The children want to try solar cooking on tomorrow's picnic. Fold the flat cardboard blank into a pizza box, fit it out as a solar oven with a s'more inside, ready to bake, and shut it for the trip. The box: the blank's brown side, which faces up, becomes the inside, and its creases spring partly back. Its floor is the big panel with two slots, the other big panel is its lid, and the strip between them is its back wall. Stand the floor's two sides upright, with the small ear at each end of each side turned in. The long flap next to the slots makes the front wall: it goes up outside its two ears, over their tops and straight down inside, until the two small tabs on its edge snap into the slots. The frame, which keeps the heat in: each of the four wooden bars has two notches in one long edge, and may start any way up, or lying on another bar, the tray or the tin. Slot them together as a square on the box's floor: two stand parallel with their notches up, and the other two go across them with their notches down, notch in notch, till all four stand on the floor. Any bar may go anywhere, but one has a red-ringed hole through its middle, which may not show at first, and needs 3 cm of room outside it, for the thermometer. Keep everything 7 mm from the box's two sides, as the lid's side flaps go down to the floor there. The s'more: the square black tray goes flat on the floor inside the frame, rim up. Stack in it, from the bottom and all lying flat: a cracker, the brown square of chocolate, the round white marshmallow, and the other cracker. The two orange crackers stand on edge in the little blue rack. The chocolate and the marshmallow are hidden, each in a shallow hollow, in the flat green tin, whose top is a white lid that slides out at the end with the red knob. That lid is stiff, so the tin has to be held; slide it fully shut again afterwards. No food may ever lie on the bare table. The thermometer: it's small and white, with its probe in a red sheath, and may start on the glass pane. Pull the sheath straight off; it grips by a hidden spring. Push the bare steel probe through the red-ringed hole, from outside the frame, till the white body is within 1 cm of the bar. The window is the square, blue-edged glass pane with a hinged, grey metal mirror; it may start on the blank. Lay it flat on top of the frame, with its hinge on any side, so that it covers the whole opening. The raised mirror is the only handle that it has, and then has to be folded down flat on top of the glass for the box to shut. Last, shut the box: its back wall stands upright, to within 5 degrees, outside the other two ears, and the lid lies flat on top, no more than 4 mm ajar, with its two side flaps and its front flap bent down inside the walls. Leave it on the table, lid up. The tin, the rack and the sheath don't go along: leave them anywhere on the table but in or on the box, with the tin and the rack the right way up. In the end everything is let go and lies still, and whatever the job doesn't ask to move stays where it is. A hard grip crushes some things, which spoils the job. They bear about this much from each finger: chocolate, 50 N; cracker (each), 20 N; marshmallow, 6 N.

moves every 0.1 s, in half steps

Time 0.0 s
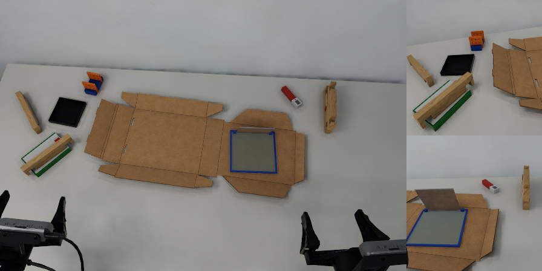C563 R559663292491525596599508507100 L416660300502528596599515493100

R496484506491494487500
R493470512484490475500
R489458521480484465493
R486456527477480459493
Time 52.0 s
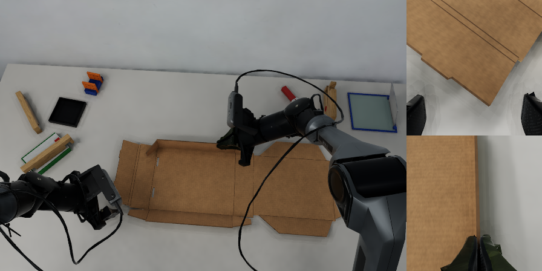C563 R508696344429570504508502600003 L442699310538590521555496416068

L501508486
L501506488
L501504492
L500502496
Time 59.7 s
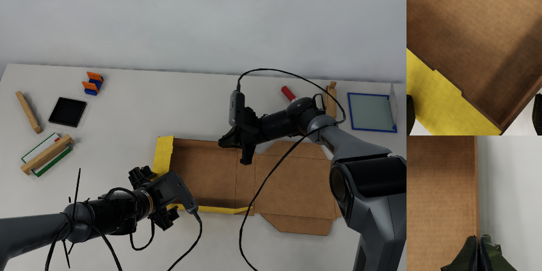C563 R509696345429570506509500600003 L475693314521588543554527420084

L509502487490510495507
L511500487487512491507
L507498486481516489500
L503496486483514489500
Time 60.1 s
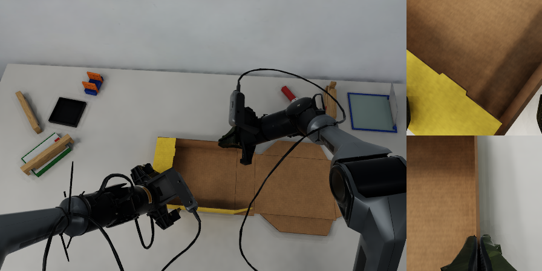C563 R509696345429570506509501600003 L477693313528589536551518416090

L497494488475512486500
L491490491465506484500
L489486491457504481493
R504500504 L491486487450504477493
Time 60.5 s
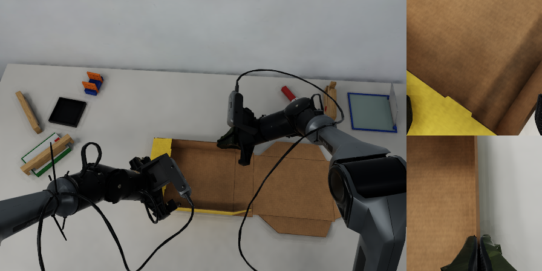C563 R508696345429570506509502600003 L477690315539589522551499414086

R504500504 L489496487457502483477
R504500504 L487504489467502488480
R504500504 L485510491476502494472
R504500504 L484512493482502497480
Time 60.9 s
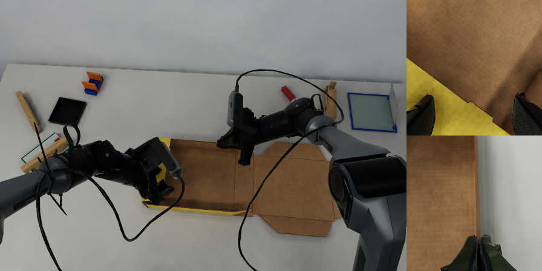C563 R508696345429570506509502600003 L475689320545588513553486416051

R504500504 L484512495484502497471
R504500504 L482514495484500497480
R504500504 L485514491496500506486
L489512485509502513495
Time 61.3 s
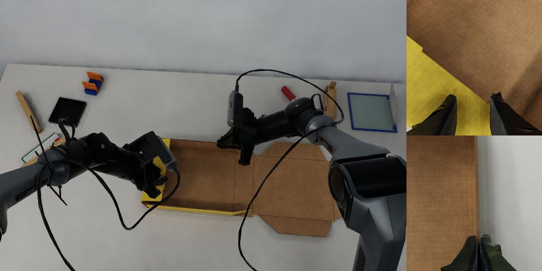C563 R508696345429570506509502600003 L473690322544589514554485417023

L491512483521500521500
L489510479530500526500
L487510483530500526511
L483508485528500524511
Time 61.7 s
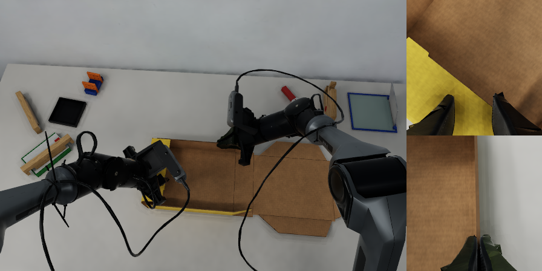C563 R508696345429570505509501600003 L474690323535589529555505417027

L478508493515500517525
L472508498503498510520
L468508502494498506528
L466508502492498505520
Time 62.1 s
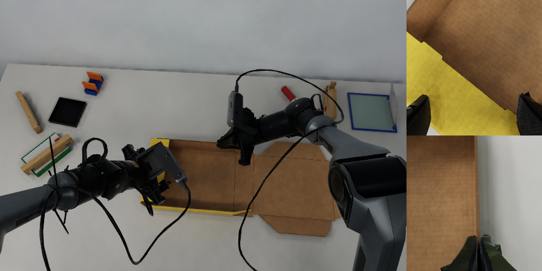C563 R508696345429570505509501600003 L472690325530588537556516418066

L468510502486498499521
L472514500478498495513
L477520489465498488500
L485526481457498481500
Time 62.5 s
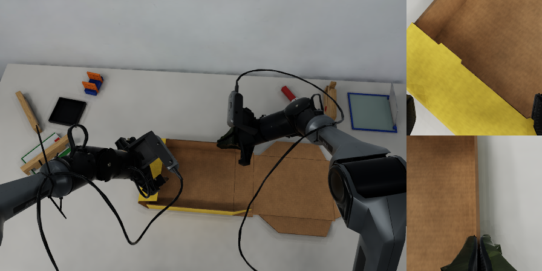C563 R508696345429570505509501600003 L469690329534589531559505420083

L492528470454494477490
L498526464456490475490
L499520460464478478478
L503518454469472480483
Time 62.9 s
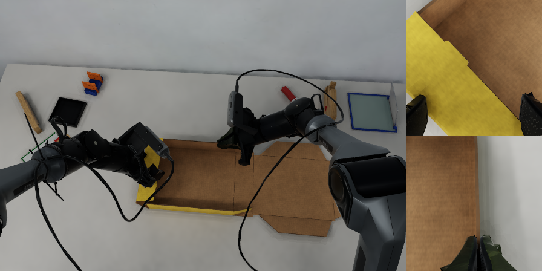C563 R508696345429570505509501600003 L467691330543587523568486428062

L506520445469466482478
L508522435467464484485
L508524433465460490488
L508526435466460494494
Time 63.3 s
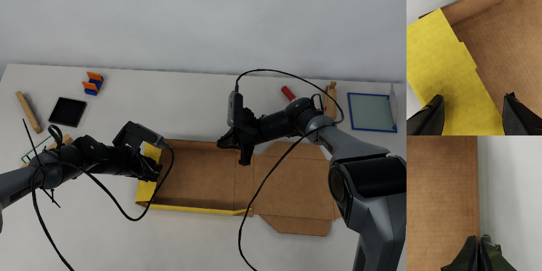C563 R508696345429570505509501600003 L467691330544585529582476448041

L508528437466460498492
L504530440466460500494
L500532442471466510500
L498534444473472518500
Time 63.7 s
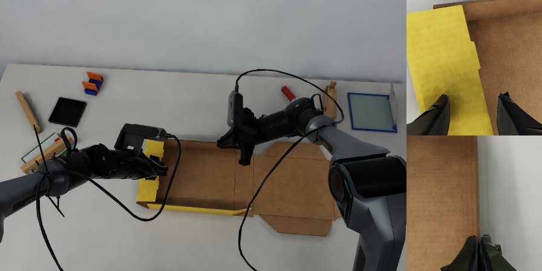C563 R508696345429570505508501600003 L469691329537587533592472472034

L494536446474476524500
L489536449474476530500
L483538453474474532500
L477538457474472536500
